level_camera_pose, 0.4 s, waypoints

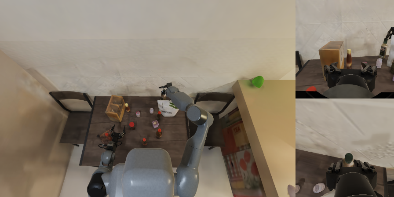R 140 1187 719, -11 85 52, 98 -1 21, 44. L -269 1191 385, 13 29 95, 99 1 -14, 89. Camera 1394, -2 88 48, 100 2 0
R535797430489585552598499521044 L433798346513529595599501486089

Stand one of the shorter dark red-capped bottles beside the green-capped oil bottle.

R524779410479585549591498542045
